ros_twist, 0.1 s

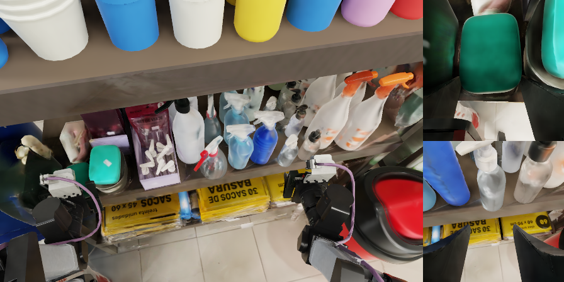R 346 -262 77, 94 13 -31, 13 -99 -1, 57. L 270 346 24, 86 30 -41, 31 -95 -5, 80. Camera 20 -30 816, 49 1 -87, 6 -100 2

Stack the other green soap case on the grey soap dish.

right_twist: {linear: {x: 0.000, y: 0.000, z: 0.000}, angular: {x: 0.00, y: 0.00, z: 0.00}}
right_gripper: {position: 0.058}
left_twist: {linear: {x: -0.005, y: 0.003, z: 0.004}, angular: {x: 0.00, y: 0.00, z: 0.00}}
left_gripper: {position: 0.081}
